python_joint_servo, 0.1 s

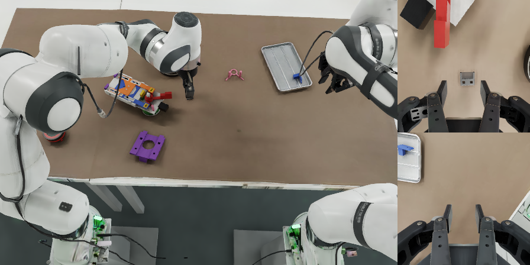R joints 15 -33 -11 -139 -6 107 74, 383 -384 248, 0 0 -100, -91 -41 0, 37. L joints -18 17 -24 -115 9 130 -146, 477 53 61, -1 1 -100, 97 23 -1, 52. Camera -181 9 1031, 44 0 -90, 3 -100 2
right.servo_j([0.254, -0.569, -0.185, -2.430, -0.098, 1.872, 1.297])
right.gripper.move(0.037)
left.servo_j([-0.306, 0.291, -0.420, -2.012, 0.161, 2.269, -2.555])
left.gripper.move(0.052)

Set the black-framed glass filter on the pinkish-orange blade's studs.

left.servo_j([-0.324, 0.345, -0.405, -1.985, 0.186, 2.302, -2.606])
